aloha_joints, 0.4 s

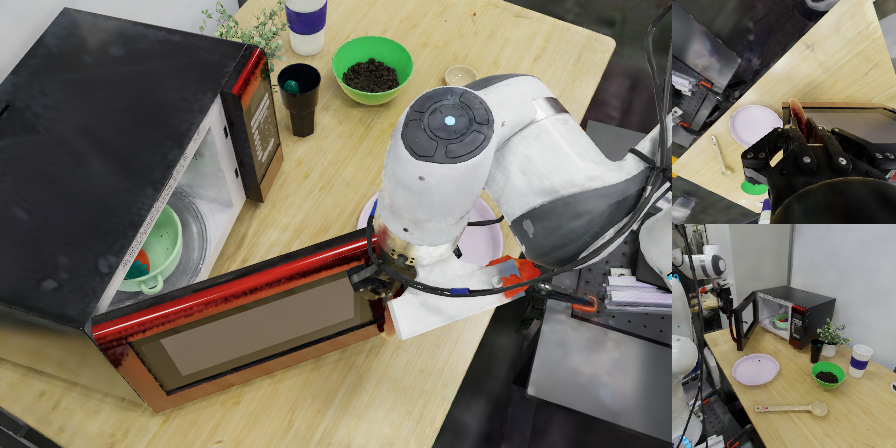R joints 49 -1 -6 -127 -8 127 95, 397 346 243, 6 -6 -100, 75 66 1, 23. Camera 339 714 972, 19 -50 -84, -94 -35 0
[0.856, -0.018, -0.102, -2.223, -0.141, 2.218, 1.664, 0.27]

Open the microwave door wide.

[0.910, 0.065, -0.049, -2.114, -0.143, 2.150, 1.946, 0.00]
